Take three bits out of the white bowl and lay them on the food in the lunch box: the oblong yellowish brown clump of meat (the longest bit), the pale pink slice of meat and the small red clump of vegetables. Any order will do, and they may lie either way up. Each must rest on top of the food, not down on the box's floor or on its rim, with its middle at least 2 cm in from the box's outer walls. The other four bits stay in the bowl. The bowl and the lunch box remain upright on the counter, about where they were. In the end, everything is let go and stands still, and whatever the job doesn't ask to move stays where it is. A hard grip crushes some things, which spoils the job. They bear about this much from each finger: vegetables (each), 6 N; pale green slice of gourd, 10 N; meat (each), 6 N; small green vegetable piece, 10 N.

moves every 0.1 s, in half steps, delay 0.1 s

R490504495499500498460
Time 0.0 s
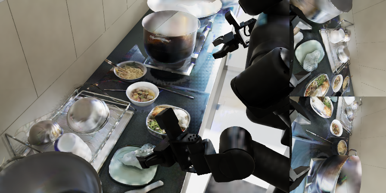C541 R575679539420558512517503598107e684646480 L502677398439556557568500573107e616649347

R479508492498502494460
R469504488498500494460e496510549
R469500488499498498460e501504552
R476504490501498496463
R474508489498500494474
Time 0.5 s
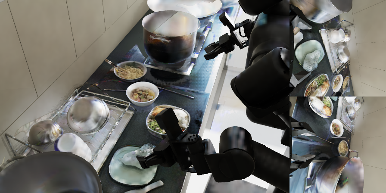C541 R571681537423562513519503598048e683648488 L502677398439556557568500573107e616649347

R467504487498500494489
R467502487499500496500e474526545
R467500487499500496500e474522545
R472506489498500494500
R476502495
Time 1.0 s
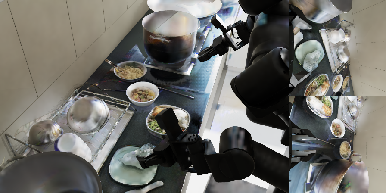C541 R564684534427567513520504598030e677654496 L502677398439556557568500573107e616649347

R475504493499500496500
R474508491498502494500
R468504489498500494500e454528536
R469506488498500494500e454524536
R472506496500500494500
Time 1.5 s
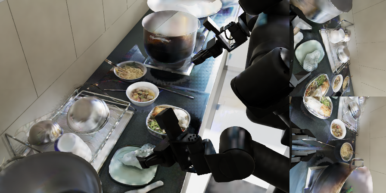C541 R558686532431571512521504598030e667662502 L502677398439556557568500573107e616649347

R470506490498502494500
R466504489497502497500
R468502489497500497500e458512535
R471506492498502494500e470500553
R473508500500502492500
